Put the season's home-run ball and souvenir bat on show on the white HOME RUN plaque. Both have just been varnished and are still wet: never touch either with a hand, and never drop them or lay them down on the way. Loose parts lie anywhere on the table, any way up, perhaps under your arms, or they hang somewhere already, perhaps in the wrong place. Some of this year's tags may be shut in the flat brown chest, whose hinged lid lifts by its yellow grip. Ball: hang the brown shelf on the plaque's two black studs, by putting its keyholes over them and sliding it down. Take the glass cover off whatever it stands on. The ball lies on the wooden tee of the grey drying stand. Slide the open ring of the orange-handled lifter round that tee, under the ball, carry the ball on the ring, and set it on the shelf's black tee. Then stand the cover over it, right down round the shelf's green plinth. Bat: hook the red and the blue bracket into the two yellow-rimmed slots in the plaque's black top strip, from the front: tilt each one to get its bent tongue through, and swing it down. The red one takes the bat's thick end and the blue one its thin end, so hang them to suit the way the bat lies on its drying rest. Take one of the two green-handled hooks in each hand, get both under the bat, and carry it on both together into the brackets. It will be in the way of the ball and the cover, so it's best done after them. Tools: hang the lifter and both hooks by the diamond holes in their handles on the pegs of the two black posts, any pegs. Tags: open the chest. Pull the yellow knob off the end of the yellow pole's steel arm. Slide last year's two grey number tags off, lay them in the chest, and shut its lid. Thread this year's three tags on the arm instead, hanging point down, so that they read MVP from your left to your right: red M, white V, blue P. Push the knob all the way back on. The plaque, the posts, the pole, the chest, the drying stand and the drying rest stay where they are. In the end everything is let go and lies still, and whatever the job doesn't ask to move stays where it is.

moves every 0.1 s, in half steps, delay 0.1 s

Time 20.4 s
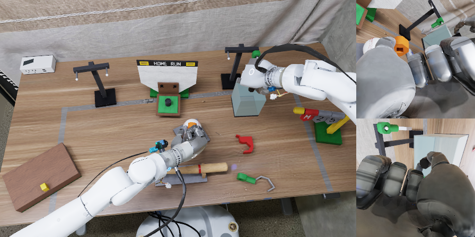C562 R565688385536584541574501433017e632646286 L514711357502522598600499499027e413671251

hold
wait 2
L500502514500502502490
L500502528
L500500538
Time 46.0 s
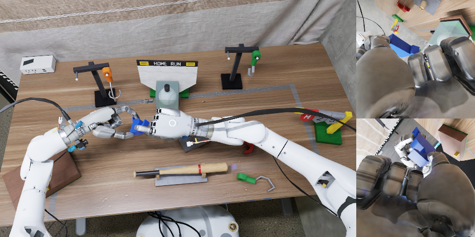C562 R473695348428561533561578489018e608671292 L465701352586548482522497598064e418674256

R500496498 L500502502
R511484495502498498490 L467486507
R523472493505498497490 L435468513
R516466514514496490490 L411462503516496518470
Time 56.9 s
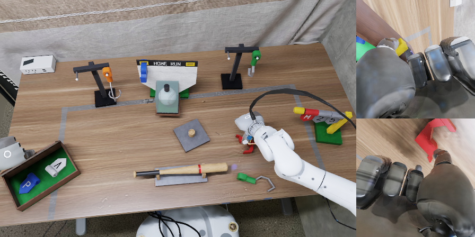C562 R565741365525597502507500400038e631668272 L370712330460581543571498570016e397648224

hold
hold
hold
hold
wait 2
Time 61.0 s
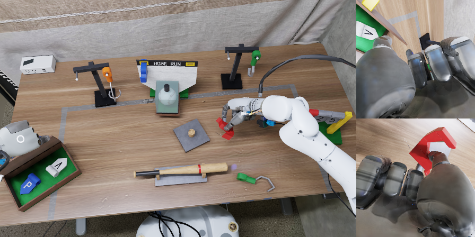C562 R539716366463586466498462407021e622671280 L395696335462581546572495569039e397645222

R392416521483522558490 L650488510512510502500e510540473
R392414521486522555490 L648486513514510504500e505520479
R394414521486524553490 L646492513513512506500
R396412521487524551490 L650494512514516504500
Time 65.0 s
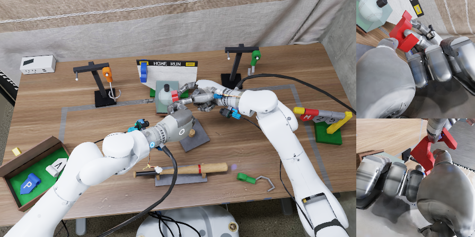C562 R502688371413539471503445417040e597687281 L501688359491545589597484517017e414671253

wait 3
R500502500
hold
R533490511 L504492484
R566480522498502500500 L509484469502498498490
R599492512509504505500 L516496488500496500490
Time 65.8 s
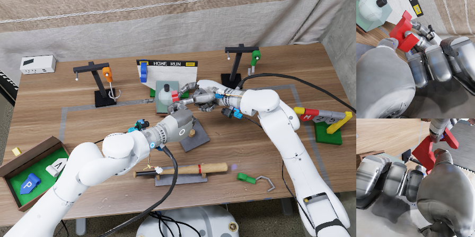C562 R507688372413539470504444417040e601688278 L502686357491544589597484518017e415671254

R609508487521502511500 L522518513495496503490
R616548454530500514500 L532530557489500508490
R616564438536500515500 L540532589486502512490
R616578428535502509500 L540516615482504512490
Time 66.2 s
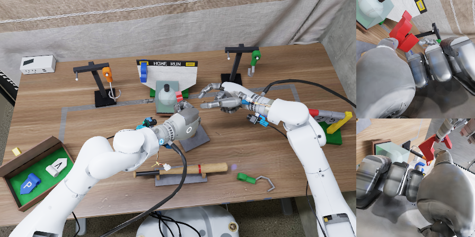C562 R527691366409536478509465407040e611692262 L506692366487550586597490521017e422670264

R613580430534502503500 L545504620478508511490
R607582429529504492500 L533490608485506508490
R603586428526508486500e535490396 L524484588491504505490
R594586425522510477500 L513490565495502503490
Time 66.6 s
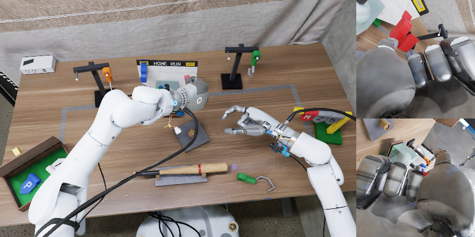C562 R546705353410542489507488401040e617694237 L513693385488559580599497517017e434660282

R590590422516510472500 L505494551e519452533
R580586419511512465500 L502496529e506470517
R575584418506516458500 L498498512
R567582415501522452500
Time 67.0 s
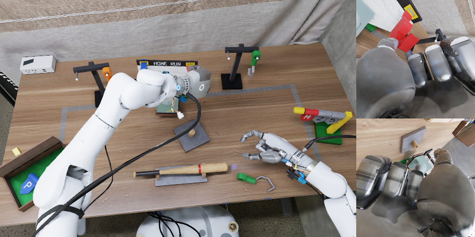C562 R563723338423564501496497400040e622689217 L514693392488560579599498517017e438654288

R561584414496528445500
R558576423494530445500
R556568435494530447500
R528536462496518471500
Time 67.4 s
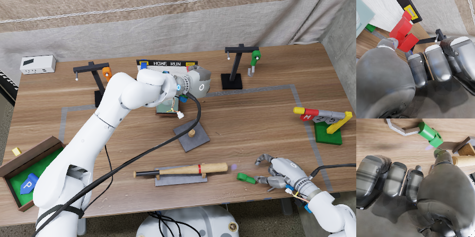C562 R577740325458590512474501403040e621683198 L514693392488560579599498517017e438653288

R495508481497504495500
R494496499
hold
R500496502
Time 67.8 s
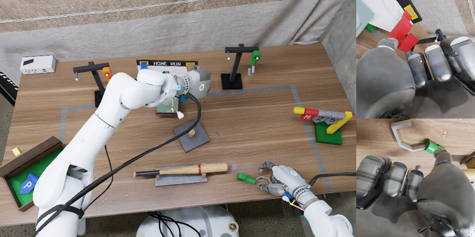C562 R577742322460591511473500404040e620681193 L514693392488560579599498517017e438653288

R500496502
hold
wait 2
R492520499500502502500 L499500506
R480540499 L498498512500502502490
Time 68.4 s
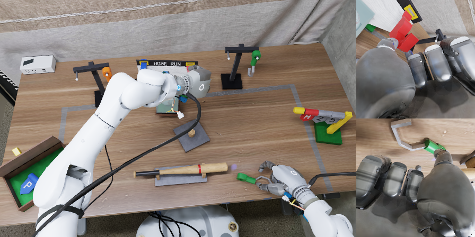C562 R577742323460591512472501404040e619681194 L514693392488560579599498517017e438653288

R476548497 L500498514
R478540497500502502500 L500496512
R486530500 L501498506
R486526500
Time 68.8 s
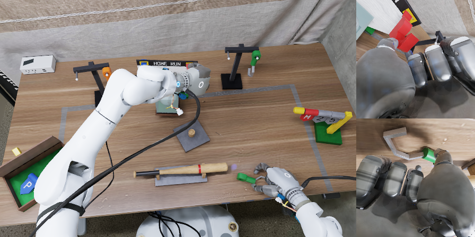C562 R573749323459590513471500404040e618683195 L514693394488560579599499516017e439651289

R492516501500500500460
R494506499500500500460
R498502498500500500484 L504500501
R498504498500500500487 L508500501
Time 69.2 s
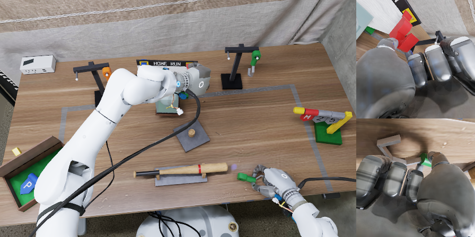C562 R572751323459590513471501404017e617684195 L514693394488560579599499516017e439651289

R498504498500500500487 L510500501
R498502498498500500487 L510500501
L504500501
hold
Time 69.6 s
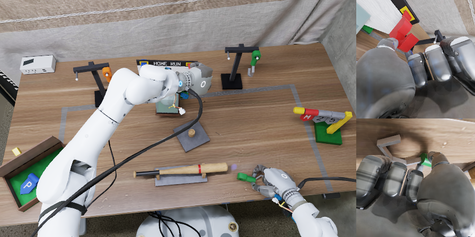C562 R572751323459591513471500404017e617684195 L515693395488560579599499516017e440651290

hold
hold
L502500502
L501500506
L499500508
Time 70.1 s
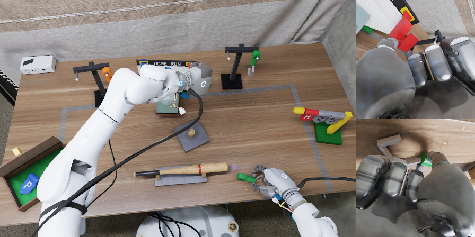C562 R572751323459591513471500404017e617684195 L515693395488560579599499516017e440651290

L499498508
L497504508504504501490
L493508507508508501490
L494514501514510502490
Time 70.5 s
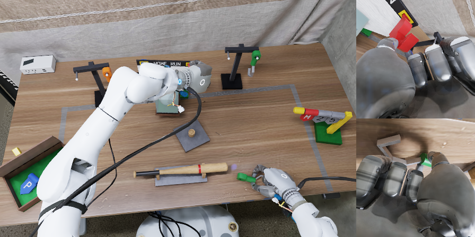C562 R572751323459591513471500404017e617684195 L515693397489557581599499513017e439651289

L494520497518508503490
L495524495520506501490
L495524493522506501490
L495524493522508501490
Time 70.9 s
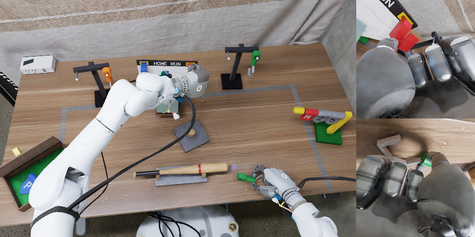C562 R572751323459591513471500404017e617684195 L514695398493544589600499508017e434656285

L495526495520508501490
L495526495520506501490
L495526495520506501490
L495526495518506501490
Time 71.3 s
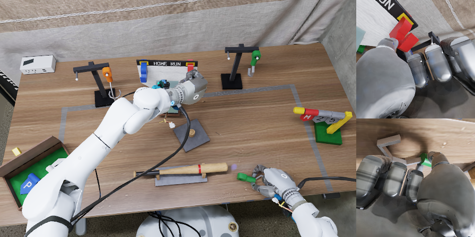C562 R572751323459591513471500404017e617684195 L513698398497529596600499504017e430661280

L494526497518506501490
L496522499522506499490
L498520500524506499490
L498516498512504500490
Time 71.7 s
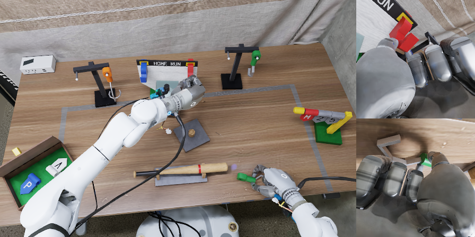C562 R572751323459591513471500404017e617684195 L512701399501513599600499499017e428665276

L498512498
L498504498
L498504498
L498504498
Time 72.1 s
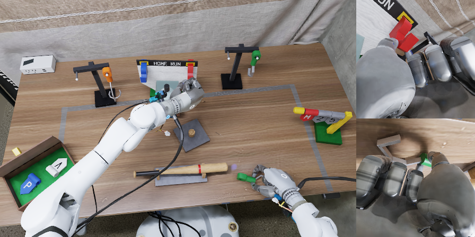C562 R572751323459591513471500404017e617684195 L512701399502512599600499498017e428667274

L498504498
hold
L498512500506500501490
R500500502 L498522500512500502490
R498466502502500500490 L500528500518498501490
R496434501 L500526502522498499490
R485400522514498498490 L500518502514500498528
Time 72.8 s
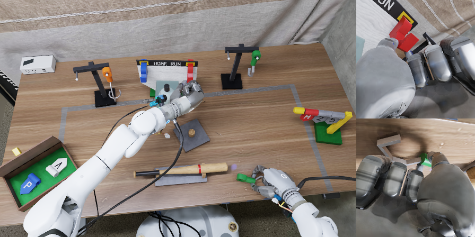C562 R571747322459591511471499404017e617684195 L512703400502498600600500498017e429670272

R476384543523498495490 L500510500504500499528
R467400546525496494490 L502502498500500500520
R465420545527496494490 L504498499
R459434543529494492490 L505484468502502500500
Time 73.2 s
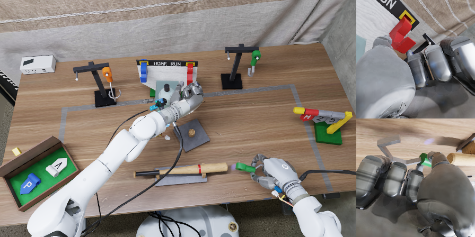C562 R566730329464590524473514405017e617685196 L512705399502496600600500498039e428671270

R455438544533494493490 L505470438
R437426560550490489490 L490466430484498496511
R422416576565486483490 L473466437465494493511
R412412580572484480490 L455458459445490490506
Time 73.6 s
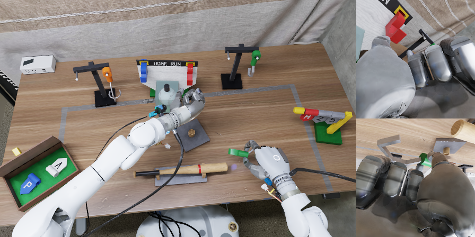C562 R556716341471581551482548414017e615689202 L510701387500510599600496500048e422668268

R411412582576482481490 L447452474431486486500
R413406582576482481490 L449444487430484480500
R421402584574482478490 L457442490431480474500
R431402571567484481490 L467448491430476466500
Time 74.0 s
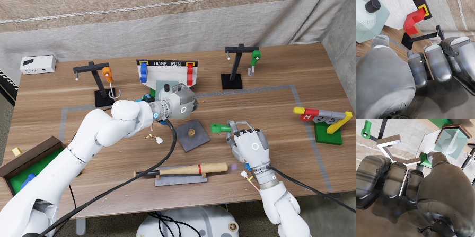C562 R540699356473550583502586449017e612696218 L503696379497561579598485515049e420658273

R441406560561486485490 L475450492433476462500
R467444534533492493490 L483452493435472460500
R490476515512496500490 L489456490437468459500
R500492502 L499456490439464459500
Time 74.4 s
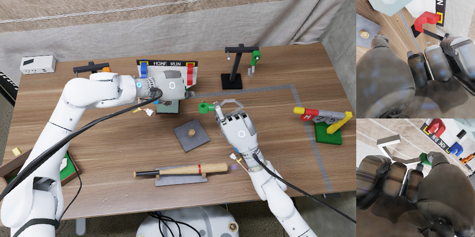C562 R533688363471529591510596473017e609699232 L501687374510590542585471543049e424652279

R500492500 L504462488441462461500e496498497
R500490500 L511464492443458463500e486510484
R500490500 L514470488442454467500
R500492500 L529474484439452473500
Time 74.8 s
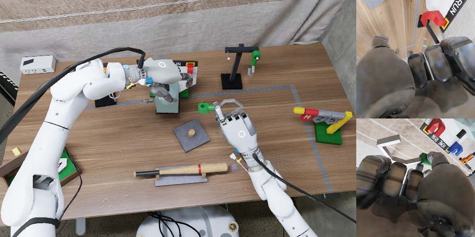C562 R532688363470529591510596473017e609699232 L504677372530595508558475578049e424653279

R502494500 L537476481439452477500
R502496500 L549488483439450491500
R502496500 L557502484437450505500
L561518483443458518500
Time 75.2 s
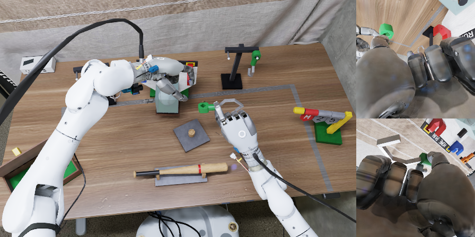C562 R533688363470528591510596473017e609699232 L510676370540589479523512596049e426654280

L559524484449466529500
L540512492473484520500
L520494499495498507500e514470518
L499494504e495486503
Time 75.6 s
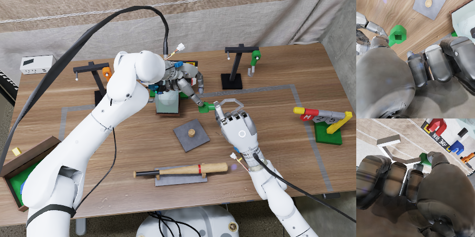C562 R533687363470528591510596474017e610699232 L519679368533587465507535593049e434649287

L495500503
hold
hold
hold
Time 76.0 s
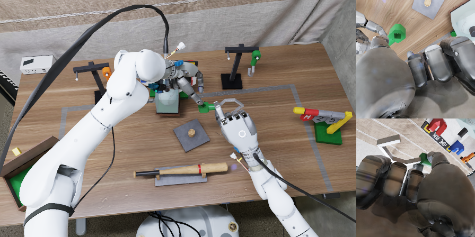C562 R533687363470528591510596474017e610699232 L518679368533588465507535593049e433648288

hold
L505520493498500500500
L512542484
L515548480496502499500
L515544480e493508493
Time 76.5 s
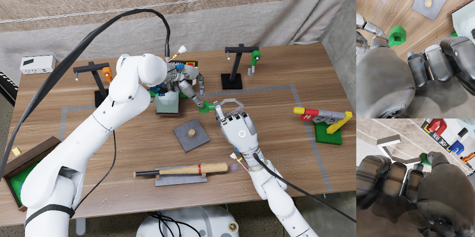C562 R533687363470528591510596474017e610699232 L519684366533587464507536593049e433650287

L512532488e491500495
L505526491
L503512496502500500460
L501504496500500500460
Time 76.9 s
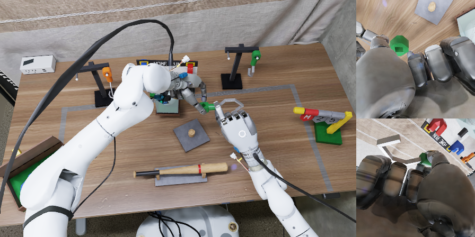C562 R533687363470528591510596474017e610699232 L521689365533587464507536593028e433651286

L499504496500500500474
L498502498500500500476
L500502498500500500476
L500502498498500500476
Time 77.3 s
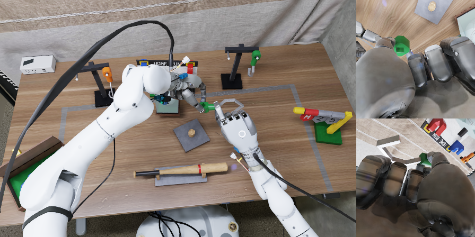C562 R532687363470528591510596474017e610699232 L521689365533587464507536593027e432651286

hold
R500500502500500500526
R500500502500500500526
R500500500500500500519 L500502498
L500500498
R510492471 L484478488509496495490
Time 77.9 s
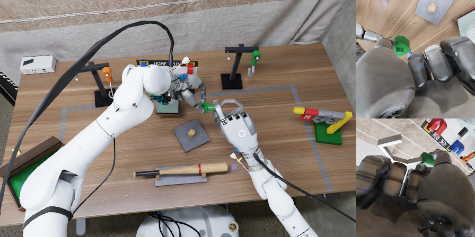C562 R532687363470528591510596474036e611699230 L521689364533587463507537593027e430652284

R519482440 L467458475518492488490
R528480435496496497514 L443446447538480477490
R519492464496496497514 L452468453533482481490e414542399
R522490471497494495507 L440476423538476477490e409554345
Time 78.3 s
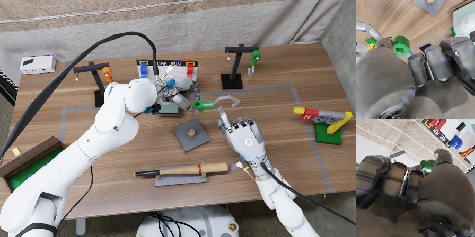C562 R537683354469529591511596473047e617695225 L514680358546587484501518598027e418658269

R532492488491486493500 L422462414555468470490
R549494509488478486500 L411468406557468470490
R538494516494486487500 L435488422539476479490
R554504548504488472500 L422474408550484487490e459478282
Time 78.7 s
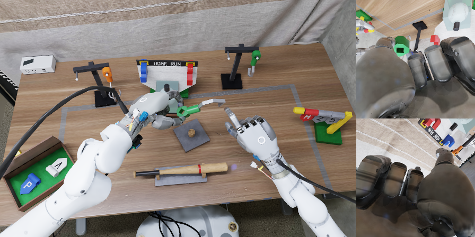C562 R543681354461536585519593469048e627687229 L501671348560577521483486598027e406665239

R568514575508482461500 L410460394561492495490
R591508612518484446500 L396446384572506508490e504468246
R586508620524488443500 L384432364582516520490e531478246
R573514622529492440500 L377444347576536547490e527462284
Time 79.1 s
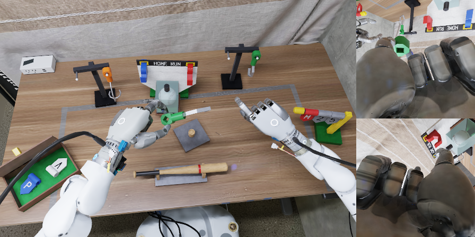C562 R556685370464540584552583483048e635676246 L491661338562565544482457589027e404664212

R563520620529494438500 L368470335566550574490e516444335
R553520621532494434500 L378514353547552592490e499432397
R549518622534496432500 L394544380530548599490e487432454
R542522625532502430500 L417554419517536589490e481446491
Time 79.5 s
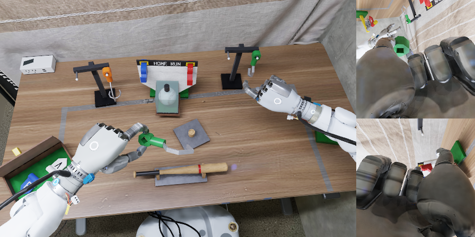C562 R568691394478534591586551502048e635667266 L476660315546574549531435569027e405659195

R536524626533506426500 L443540461512522568490
R529522609530506434500 L464558483519516565490
R525518595525504441500 L467584491527516577490
R513512552513502467500 L476602497534514576490
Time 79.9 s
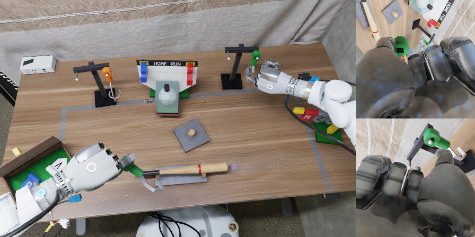C562 R576697416495520598600503504048e629662280 L464675310508583555569455557027e404655194

R499500518503502492500 L484608502536512570490
L500568498523508538490
R502504500 L508558501521506523490e544566474
R500504498 L494556511523504524490
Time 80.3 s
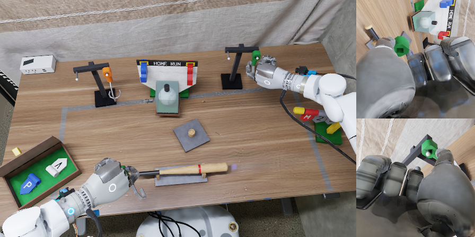C562 R576696418497518598600500503048e627661283 L459693312481568571585475546027e409664189

R500504498 L501572510521504523490
R500504500 L503566508523504524490
R500504500 L494580511525502526490
L503568505521504523490
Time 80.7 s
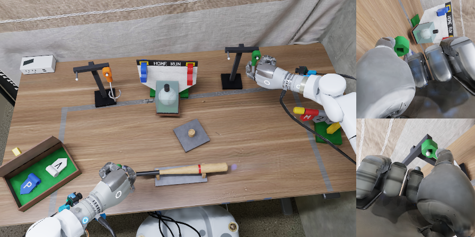C562 R576696418497518598600500503048e627661283 L454705317469547583590485542027e417672182

L492590511526504530490
L497570510523504524490
L520560499512504514490
L533528513518506517490
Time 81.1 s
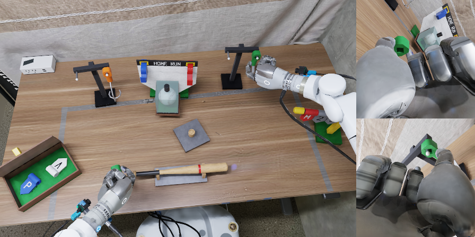C562 R576696418497518598600500503048e627661283 L452717319464527589592495539027e421672177

L525516512512504512490
L516508502
L504498503
L501494504
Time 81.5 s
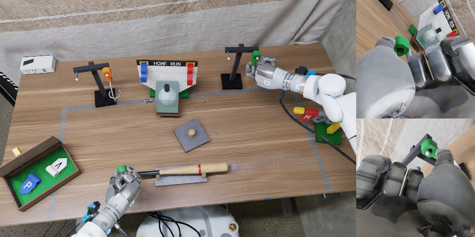C562 R576696418497518598600500503048e627661283 L455720320464521591593498537027e421673178

L501494504
L500496502
hold
hold
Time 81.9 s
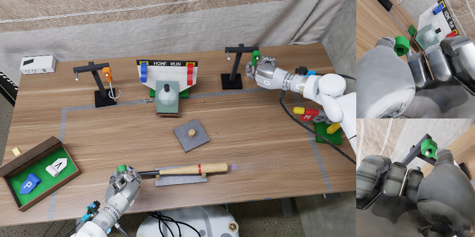C562 R576696418497518598600500503048e626661285 L455719321464521591593498537027e421673178

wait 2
R501504522498500502500
R502508545496502501500
R499504548
R498498540498500502500
R500500530
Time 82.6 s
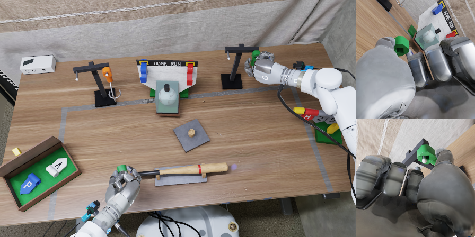C562 R576699425497521598600500503048e621661290 L455719321464521591593498537027e421673178

R500498526
R498496514502500500460
R497496506502500500460
R500496502500500500474
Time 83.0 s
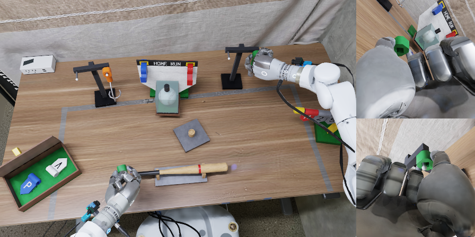C562 R576699429497521598600500503027e618659294 L455719321464521591593498537027e421673178

R500496500500500500477e504490503
R500496500500500500477
R500498500500498500477
R498496502
